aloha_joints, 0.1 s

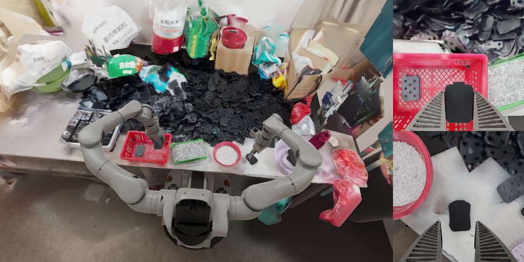R joints 16 -68 -113 -99 69 -73 25, 460 -369 80, 0 5 -100, 60 -80 -4, 67. L joints -29 62 125 -99 -159 53 54, 481 270 142, 8 -5 -100, -2 -100 5, 53. Camera -196 -19 1346, 54 3 -84, 7 -100 1
[-0.504, 1.088, 2.181, -1.728, -2.767, 0.924, 0.937, 0.44, 0.286, -1.183, -1.975, -1.729, 1.197, -1.277, 0.436, 0.56]

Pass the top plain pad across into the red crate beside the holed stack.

[-0.520, 1.123, 2.193, -1.791, -2.725, 0.886, 0.972, 0.41, 0.334, -1.169, -2.080, -1.752, 1.271, -1.251, 0.320, 0.56]
